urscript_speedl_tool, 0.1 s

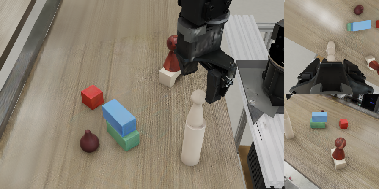R 77 289 333, 1 100 -1, -49 1 87, 48. Camera 460, 0 69 72, 100 0 0

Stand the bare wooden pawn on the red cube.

speedl(in_tool([0.000, 0.000, 0.000, 0.00, 0.00, 0.00]), a=5)
rq_move(0)
